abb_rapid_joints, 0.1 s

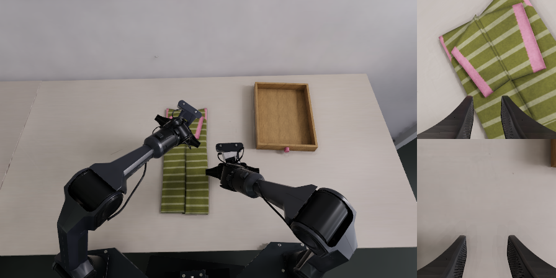R joints 39 102 -51 -38 35 77, 298 -121 51, 42 -8 -91, -4 -100 7, 39. L joints -40 122 -90 28 48 -21, 429 62 93, 48 11 -87, -46 -81 -36, 26. Camera -13 -45 887, 46 0 -89, -2 -100 -1
T_ROB_R: MoveAbsJ [38.7,102.5,-50.8,-38.3,35.0,76.8], vmax, fine, tool0;
T_ROB_R: g_MoveTo 39.3;
T_ROB_L: MoveAbsJ [-39.6,122.4,-90.3,28.3,48.0,-21.3], vmax, fine, tool0;
T_ROB_L: g_MoveTo 26.2;

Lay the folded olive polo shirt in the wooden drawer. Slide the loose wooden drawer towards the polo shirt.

T_ROB_R: MoveAbsJ [29.3,102.0,-58.1,-27.3,37.2,58.4], vmax, fine, tool0;
T_ROB_R: g_MoveTo 40.3;
T_ROB_L: MoveAbsJ [-35.9,121.9,-90.3,21.6,43.3,-6.4], vmax, fine, tool0;
T_ROB_L: g_MoveTo 25.7;
